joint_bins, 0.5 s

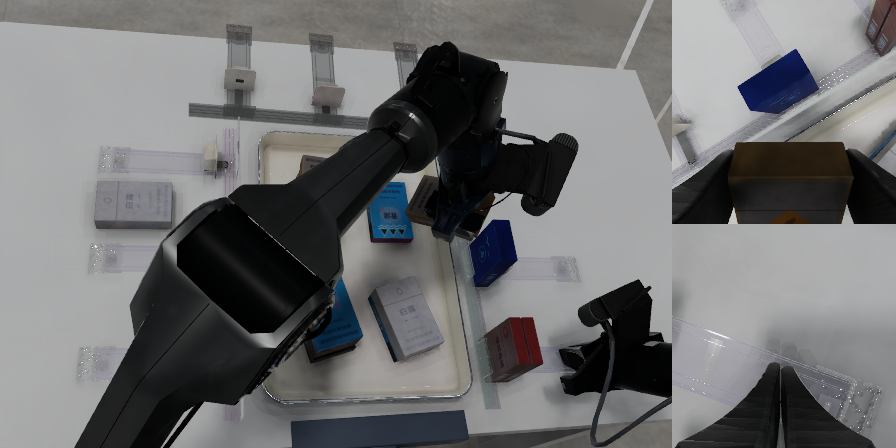R joints 0 71 -7 41 11 -62, 173 -277 17, 36 12 -93, 35 -94 1, 0. L joints -46 123 -111 -21 64 85, 307 -111 152, -3 -45 -89, -84 50 -23, 55. Camera -8 199 719, 45 -23 -87, -9 -97 21

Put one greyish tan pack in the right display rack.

128 128 128 128 128 128 0 159 164 89 72 127 121 125
